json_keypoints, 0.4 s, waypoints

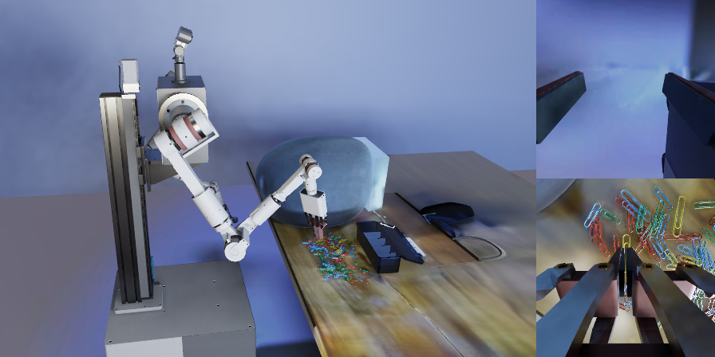R 513 -297 27, 22 18 -96, 64 -77 0, 2. L 284 432 -336, 30 0 -95, 1 -100 0, 78. Base. Camera 24 -1959 873, 17 92 -34, 98 -18 0
{"right": {"points": [486.3, -319.2, 141.9, 506.2, -288.7, 27.0, 520.1, -305.5, 27.0]}, "left": {"points": [247.4, 431.3, -221.5, 284.1, 382.4, -335.9, 283.6, 480.6, -335.9]}, "base": [0.0, 0.0, 0.000]}

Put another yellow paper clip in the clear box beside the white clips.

{"right": {"points": [486.1, -320.4, 132.9, 506.0, -288.6, 18.3, 521.2, -307.2, 18.3]}, "left": {"points": [247.4, 431.4, -221.6, 284.2, 382.4, -335.9, 283.6, 480.6, -336.0]}}
